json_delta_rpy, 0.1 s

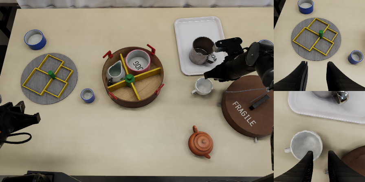R 368 -270 116, 22 15 -96, 27 -96 -9, 21. L 198 322 245, 73 10 -68, 13 -99 -1, 27. Camera 8 -16 849, 37 3 -93, 3 -100 -1

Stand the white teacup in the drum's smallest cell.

{"right": {"position": {"x": 0.1, "y": 1.2, "z": -3.7}, "grip": 0.20}, "left": {"grip": 0.28}}
